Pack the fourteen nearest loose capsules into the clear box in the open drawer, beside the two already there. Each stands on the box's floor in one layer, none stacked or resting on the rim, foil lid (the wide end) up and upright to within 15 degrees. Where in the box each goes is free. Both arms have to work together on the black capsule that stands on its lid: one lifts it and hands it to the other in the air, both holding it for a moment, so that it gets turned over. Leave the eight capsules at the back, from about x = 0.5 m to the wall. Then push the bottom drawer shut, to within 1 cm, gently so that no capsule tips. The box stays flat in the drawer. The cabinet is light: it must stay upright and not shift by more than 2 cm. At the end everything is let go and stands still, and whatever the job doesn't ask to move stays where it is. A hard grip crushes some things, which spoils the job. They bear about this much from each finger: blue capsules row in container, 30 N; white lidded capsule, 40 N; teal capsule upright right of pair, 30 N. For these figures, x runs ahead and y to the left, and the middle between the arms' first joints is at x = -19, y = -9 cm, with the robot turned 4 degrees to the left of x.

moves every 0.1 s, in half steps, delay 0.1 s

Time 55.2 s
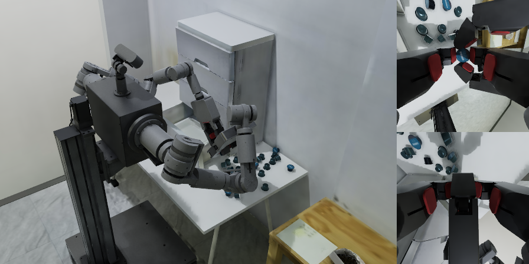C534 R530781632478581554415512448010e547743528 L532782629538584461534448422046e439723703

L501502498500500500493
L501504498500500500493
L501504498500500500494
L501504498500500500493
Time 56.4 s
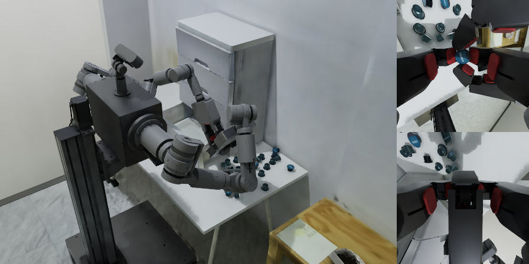C534 R530781632478581554416512448007e547743528 L532783628538583460534447422012e439724702

hold
R500500500500500500507
hold
R502496497500500500540
R502492494500500500540
R503490492500500500540e494506508
R502490494500500500540e492508511
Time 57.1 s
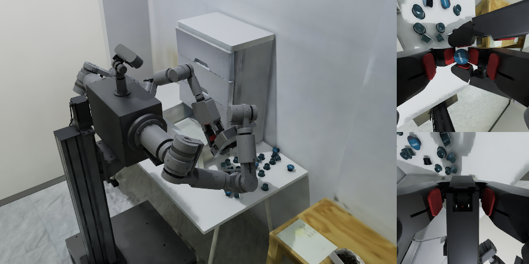C534 R531781630478582553415511448058e547743528 L533783627539583460534447423003e439724703

R502492497501500498540 L495492504
R500490497503500500523 L491482509
R514488488502500501510 L482462519
R527486480500498503500 L473444528
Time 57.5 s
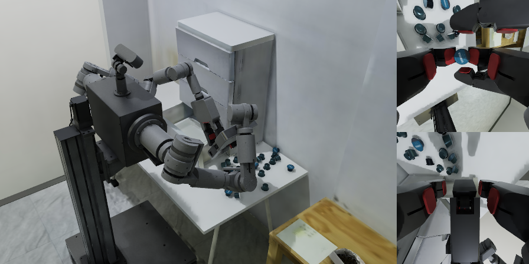C534 R531779629478581554415511449106e547743528 L530779630538583460534447422003e438722705

R553508474501498508500 L464444548506498502500
R570530474503496510500e501510471 L456454565509496504500
R588554477504496512500e500510473 L449476586515494506500
R593568480502496514500 L445494601519494508500
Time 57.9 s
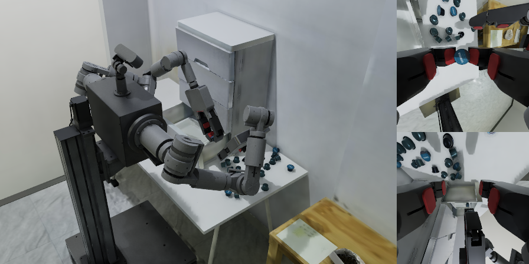C534 R545784624471579554416506446106e548742524 L522769642537586466537453420003e437716711

R589572485502498514500 L442506609520492509500
R583572487504496512500 L441510610521492508500
R561562497503496510500 L446518611521492508500
R539556503501498506500 L450524612520492509500e487512518
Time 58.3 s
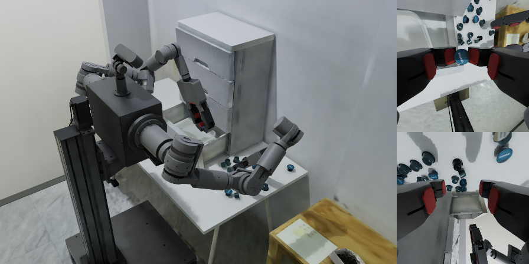C534 R560798620463576554417499445106e550741522 L512771662534592480543465417003e434713717

R517538507 L457534612520492509500e486526512
R501522508 L462542613519492508500
R498508506 L463546611519494508500
L463548614519492508500
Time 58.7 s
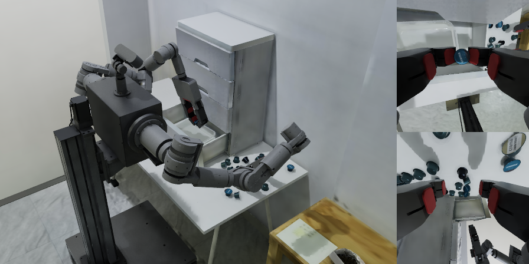C534 R564805621462575555417498445106e550739525 L502779688528596496550482415003e429717722

L464548612520492507500e477538515
L466548613520494507500e476542513
L469552603517494507500
L476556593514494508500
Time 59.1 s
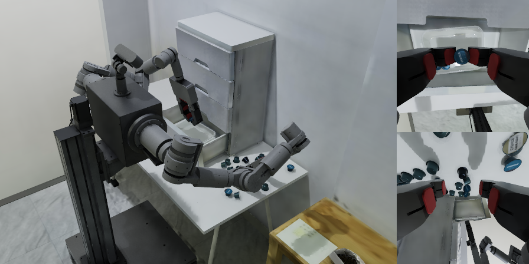C534 R564805621462575555417499444106e550739525 L494789711523597511555496417003e424723727

L488560565509496504500
L499560543506498502500e481544499
L502544521e491540489
L504528508
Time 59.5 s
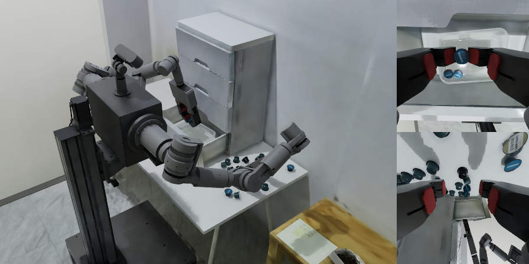C534 R564805621462575555417499444106e550739525 L492801722519597517557503418003e419729729

L503514502
L500504500
hold
hold
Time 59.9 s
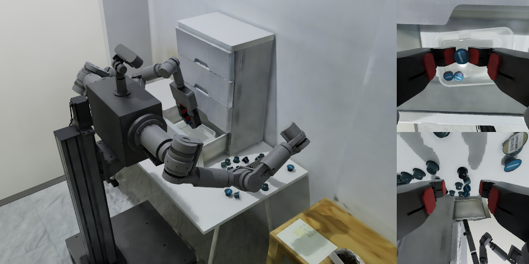C534 R564805621462575555417499444106e550739524 L493802722520597516556502417003e419731728

hold
R498506499 L502504501
R495510497 L503508502
R491518496 L504516501499500502500
R486528495 L506522502
R484534498 L507528505
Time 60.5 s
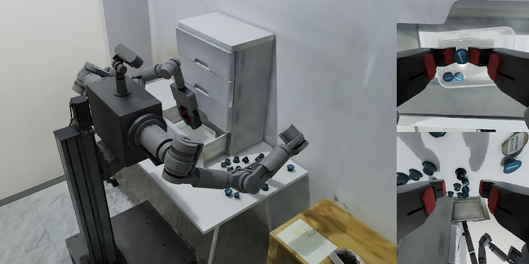C534 R562809621462575554417499444106e549742524 L494805722519597516557502418003e419732727

R486536502 L507530505499500502500e498524486
R491532506 L505526503e499524484
R494528505 L504522501
R495520507 L503516502500500500514
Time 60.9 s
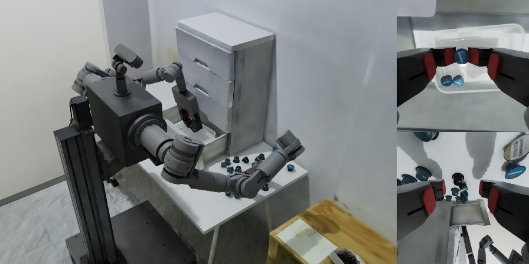C534 R560815622462575555417499444106e547745523 L495810723518597515556502417003e418735726

R497516505 L502510501500500500506
R498510503
R499504502 L500500500500500500494
R500502500502500501495 L500498500500500500520
